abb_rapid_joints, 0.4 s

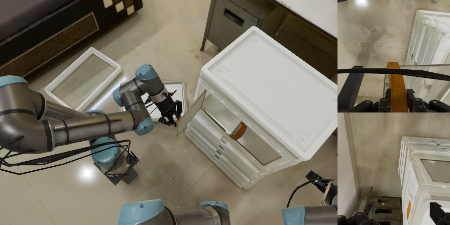R joints 44 -127 110 -96 -70 -41, 378 -371 837, 49 -1 -87, 1 100 0, 87. L joints 67 -111 141 -136 -120 63, 316 170 588, 3 -56 -83, 100 1 2, 28. Camera -7 -60 1572, 31 27 -91, 66 -75 0
T_ROB_R: MoveAbsJ [44.2,-126.6,110.3,-95.8,-69.8,-40.9], vmax, fine, tool0;
T_ROB_R: g_MoveTo 87.0;
T_ROB_L: MoveAbsJ [67.2,-111.5,141.4,-136.1,-120.4,62.6], vmax, fine, tool0;
T_ROB_L: g_MoveTo 28.3;

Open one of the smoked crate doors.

T_ROB_R: MoveAbsJ [46.2,-127.3,111.9,-97.4,-70.6,-38.9], vmax, fine, tool0;
T_ROB_R: g_MoveTo 87.1;
T_ROB_L: MoveAbsJ [67.4,-111.4,141.3,-135.8,-120.6,63.0], vmax, fine, tool0;
T_ROB_L: g_MoveTo 49.8;
